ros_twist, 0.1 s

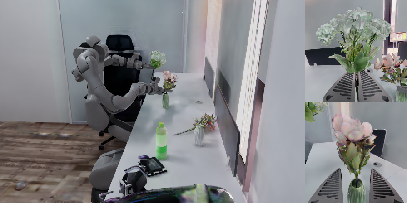R 471 324 146, 49 82 -29, 86 -51 1, 84. L 353 508 289, 96 17 -21, 15 -98 -13, 5. Camera 590 -1761 809, -10 93 -34, 99 11 0

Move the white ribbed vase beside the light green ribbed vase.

right_twist: {linear: {x: -0.096, y: -0.181, z: 0.066}, angular: {x: 0.04, y: -0.04, z: -0.03}}
right_gripper: {position: 0.100}
left_twist: {linear: {x: 0.000, y: 0.000, z: 0.000}, angular: {x: 0.00, y: 0.00, z: 0.00}}
left_gripper: {position: 0.000}
